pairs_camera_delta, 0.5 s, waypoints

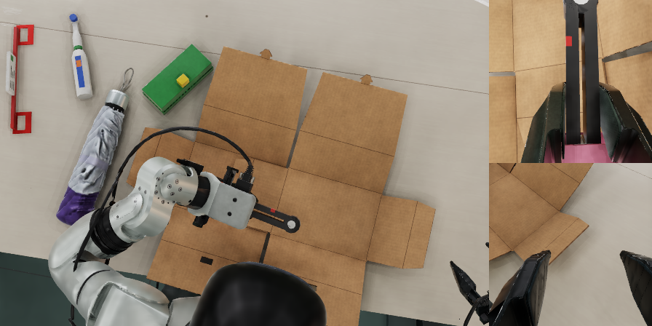R 321 134 784, -36 -58 73, 90 -43 9, 56. L 7 68 866, 69 26 67, -36 93 1, 23. Camera 922, 0 -22 -98

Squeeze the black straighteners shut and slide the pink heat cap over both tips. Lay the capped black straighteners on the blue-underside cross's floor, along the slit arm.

R: position x=+0 y=+1 z=+0 rotation rx=-0.1 ry=-0.2 rz=+0.1 grip=+1 | L: position x=-17 y=-4 z=+8 rotation rx=-8.2 ry=-6.7 rz=-3.4 grip=-17
